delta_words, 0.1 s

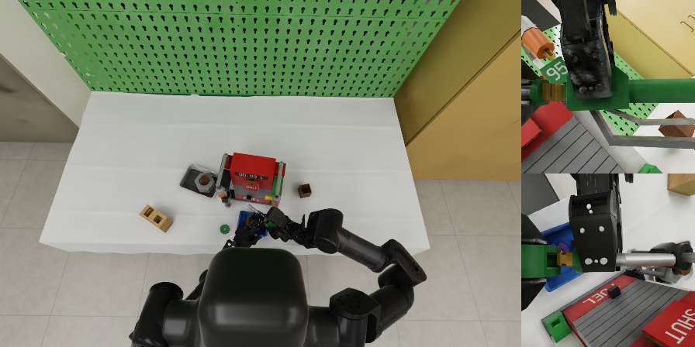R 63 1073 261, -47 80 37, 56 -5 83, 28. L 14 1026 287, 53 -9 84, -57 70 44, 11. Camera 1249, 2 91 42, 100 -2 0

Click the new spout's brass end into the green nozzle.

R right 0 close 28 L right 1 up 1 tipaway 0 close 11
